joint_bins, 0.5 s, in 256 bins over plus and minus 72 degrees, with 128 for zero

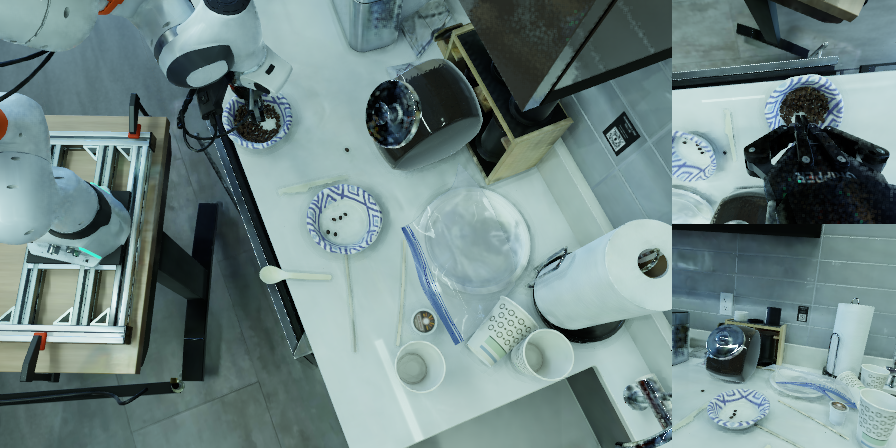R joints 13 -8 20 -152 2 144 14, 349 221 64, -1 -3 -100, -30 96 -2, 6. Camera 533 -333 1071, -1 30 -95, 100 2 0

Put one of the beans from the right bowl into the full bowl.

127 134 129 128 125 133 131 0
